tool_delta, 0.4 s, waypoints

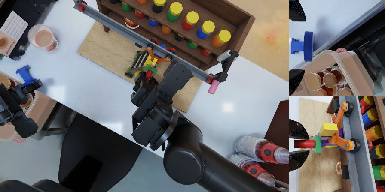R 62 595 109, 4 84 55, 85 26 -47, 23. L -393 759 89, -18 93 31, -88 -1 -48, 95. Camera 840, 9 99 9, 100 -9 0

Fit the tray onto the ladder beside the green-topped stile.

R500500500500500500499 L498500509500500499499
